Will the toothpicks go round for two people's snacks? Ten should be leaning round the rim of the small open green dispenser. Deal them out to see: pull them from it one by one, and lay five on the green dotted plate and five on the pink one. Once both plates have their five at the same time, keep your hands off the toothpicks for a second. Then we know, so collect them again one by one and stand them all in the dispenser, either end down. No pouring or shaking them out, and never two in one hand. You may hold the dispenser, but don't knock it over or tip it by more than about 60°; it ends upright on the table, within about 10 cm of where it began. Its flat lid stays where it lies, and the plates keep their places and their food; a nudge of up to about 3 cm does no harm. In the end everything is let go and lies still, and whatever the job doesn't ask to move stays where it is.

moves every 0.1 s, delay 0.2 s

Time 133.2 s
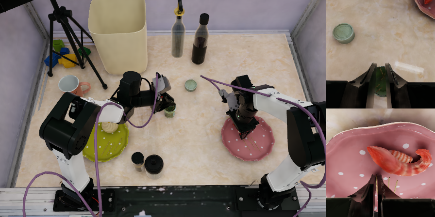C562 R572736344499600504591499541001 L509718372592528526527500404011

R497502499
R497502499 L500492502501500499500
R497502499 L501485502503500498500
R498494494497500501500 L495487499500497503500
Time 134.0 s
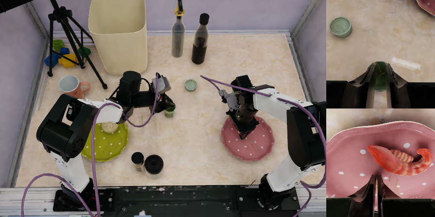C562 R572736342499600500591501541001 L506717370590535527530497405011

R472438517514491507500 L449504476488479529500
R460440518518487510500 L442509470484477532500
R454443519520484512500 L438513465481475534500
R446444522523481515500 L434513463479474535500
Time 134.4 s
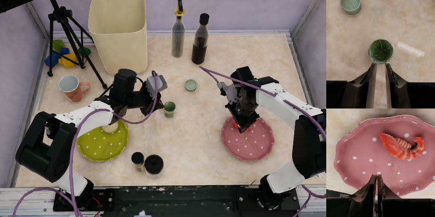C562 R566722347493599511588501547001 L494714364574555538546498411011

R439442526526479518500 L433510464478473534500
R432442532530477522500 L434507464477473532500
R426442536533475525500 L434507464475472530500
R423445537533474529500 L437508465475473526500
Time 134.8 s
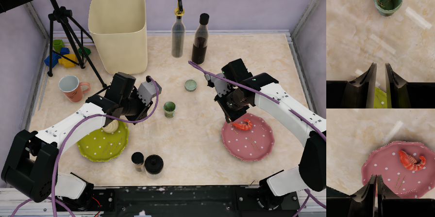C562 R550710352476594526578503563001 L477716354545581538564500423011

R420445537533473531500 L438507468475473524500
R421446535532473533500 L442512473476474521500
R423449531531472534500 L447515476477476518500
R427458526527473533500 L455518479479480515500
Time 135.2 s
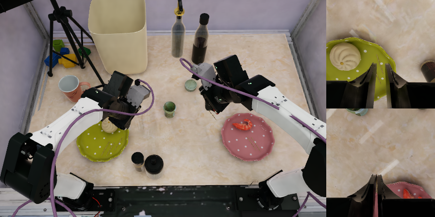C562 R531701361447576538562503579001 L462718346519595525579500439011

R430465524524474532500 L461518482482482512500
R436474521521476529500 L472514490487486509500
R441478518519477528500 L480511495492489507500
R450484515516481524500 L489514498496493505500
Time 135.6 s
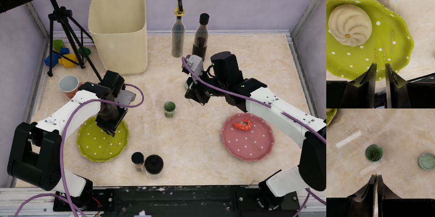C562 R514698368422552536543503590001 L450723341505599509588499453011

R457488512514484521500 L493518500499495503500
R469493508509489516500 L494520497498496503500
R478496505506492511500 L493522493496496504500
R485490502505495508500 L494516494497496503500
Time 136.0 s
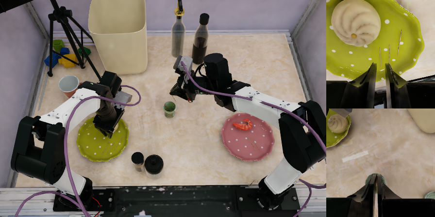C562 R503702373411536527530503595001 L449727341503600506589500455011

R489485501505496506500 L494511495498496503500
R491483500505497505500 L495506496499496503500
R492484499504498505500 L495505496499496503500
R493485499504498504500 L495504496498496503500
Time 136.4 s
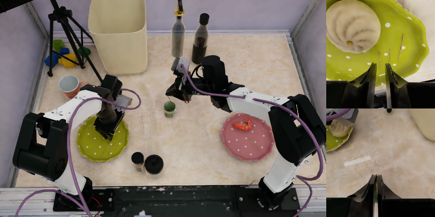C562 R501704373409533525527503596001 L448730340503600504590499455011

R493485499504498504500 L495504496498496503500
R494487499503498503500 L495504496498497503500
R495489499502499502500 L496504496498498502500
R496491499 L497503497
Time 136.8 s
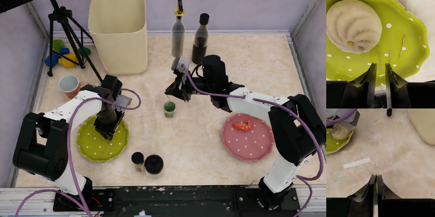C562 R500702373408530524526502597001 L448730340501600504590501457011

R498492500 L498501499
R499492501
R500492502
R500493502
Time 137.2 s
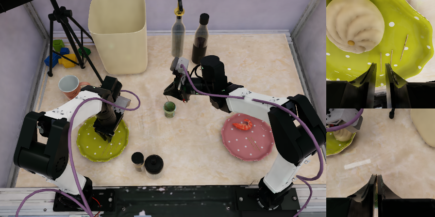C562 R499702373408530523525502597001 L447731339501600503591501459011

R500493503
R500493502
R500495502
R501498501
hold
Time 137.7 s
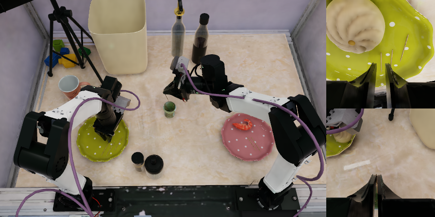C562 R499700373407529524525501597001 L447731339501600503591501459011

R501503501
R501502500
R501502501
R501502500
R501502500
R501502500
R501502501
R500506502501500501500 L501504503502501500500
R500509503503500502500 L502509505503501499500
R500519503503500502500 L501514503
R502532502 L500518500
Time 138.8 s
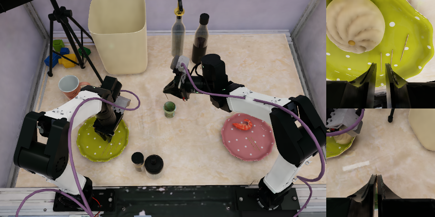C562 R498699373407528524525500597001 L447731340501600504591501459011

R503546500 L499517496499501501500
R504554499 L499514495
R505549498497500498500 L499509496
R505541498 L499506495499501500500
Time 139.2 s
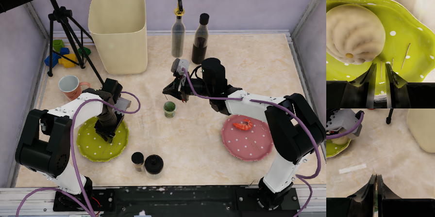C562 R498706374407526525525498597001 L447735340501600504591501459011

R505531498498500499500 L499504495
R505528497 L499503496
R505524497 L499503496
R505521497498499498500 L499503496
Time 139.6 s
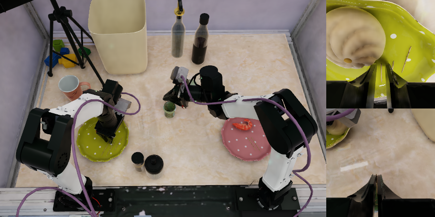C562 R499713373407527525525499597001 L447736340501600504591501459011

R505519498497499498500 L499503496
R505518498497500498500 L499502497
R504517498497500498500 L499503497
R505517498497500498500 L499503497
R504516498 L499502497
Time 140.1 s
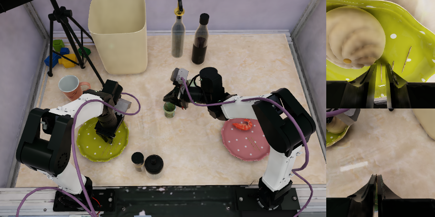C562 R499714373407527525525499597001 L447736340501600504591501458011

R504512498 L499502497
R502506498 L499502497
L499502497
R499497500 L499502497
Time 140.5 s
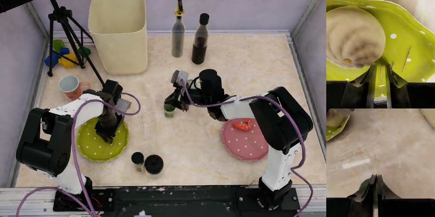C562 R500719372408530524526502597001 L447736340501600504591501458011

R499498499 L499502497
L499502497
L499502497
L499502497
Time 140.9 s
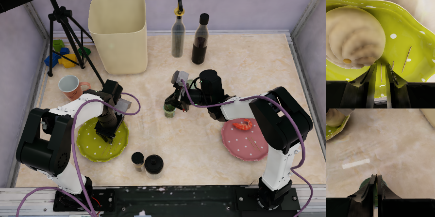C562 R500719372407529524526501597001 L447736340501600504591501458011

R500499500500499500514 L499502497499500501489
R500499500500499500510 L499502497499500501489
R500499500500500500509 L498502497499500501495
L497502498
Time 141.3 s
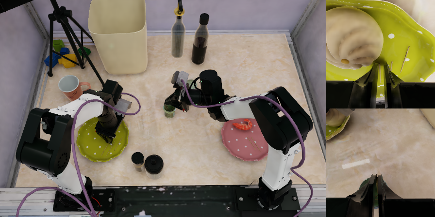C562 R500718372407529523525501597012 L448736340502600504591499458001

L497502498
L497502498
L497502498
L497502498
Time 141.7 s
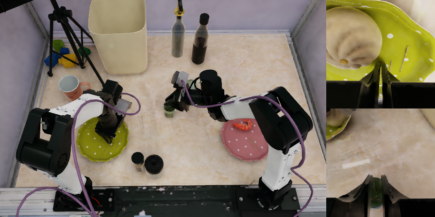C562 R500718372407529523525501597012 L448736340502600504591499458001

R500493501501500501500 L497502498
R500487502503500502500 L497502498
R506489499500503498500 L495494493497500503500
R512492497497505494500 L494485488495500503500
R524492492495508488500 L498468491497502502500
R533496488493511483500 L504452496500503500500
R546501482491515477500 L519439512510507495500
R554507478488518473500 L531434523518510491500
R564514473485520470500 L544436526522516487500
